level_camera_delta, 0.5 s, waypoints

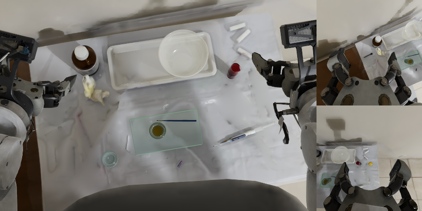R 241 813 283, -14 56 82, 99 0 17, 121. L -217 815 242, 15 67 73, 97 3 -22, 112. Camera 997, 0 98 21, 100 0 0

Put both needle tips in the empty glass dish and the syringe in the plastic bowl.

L590526442466537519469
